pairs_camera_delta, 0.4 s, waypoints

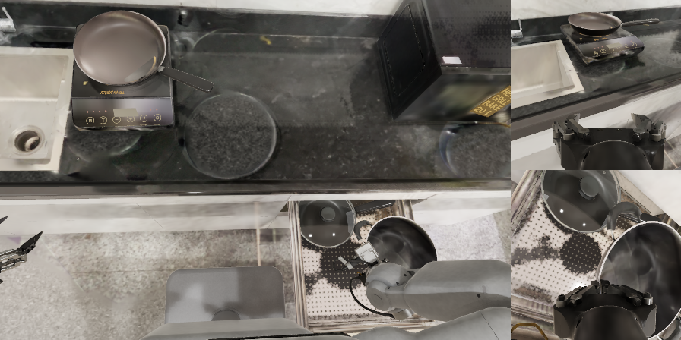R 344 291 954, 22 17 96, 83 -55 -9, 2. L -511 123 710, 24 -49 84, 94 34 -7, 88. Camera 846, 9 -33 -94

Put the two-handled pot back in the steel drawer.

R: position x=-37 y=+91 z=+101 rotation rx=+0.0 ry=+0.1 rz=-1.1 grip=-2
